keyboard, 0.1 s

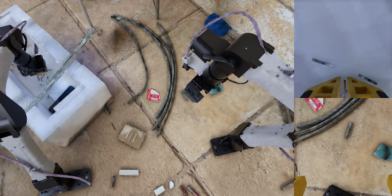R 171 585 255, -11 99 11, 71 0 70, 94. L -493 709 386, -8 98 16, 94 2 34, 6. Camera 796, -3 94 34, 100 3 0

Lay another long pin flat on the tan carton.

L> f1 w1 x1
